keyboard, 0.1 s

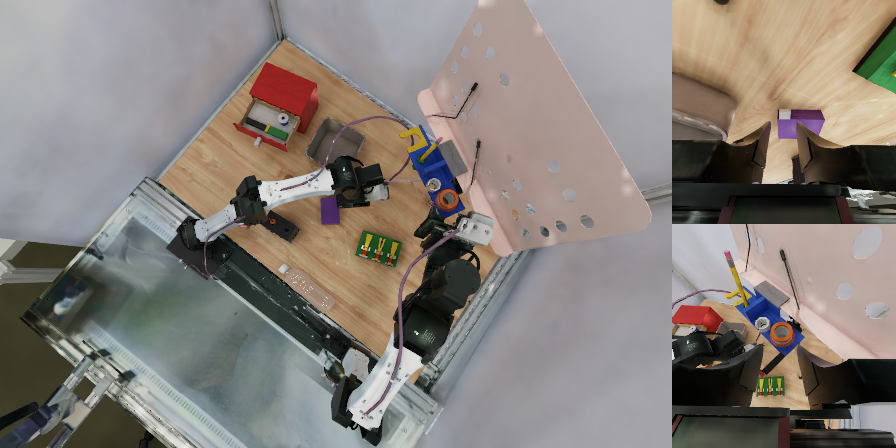R 240 653 121, 33 25 91, 94 0 -34, 53. L 40 1021 245, 18 98 2, 5 1 -100, 39. Camera 1087, 1 99 15, 100 -1 0

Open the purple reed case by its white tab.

R> x1 L> f2 x1
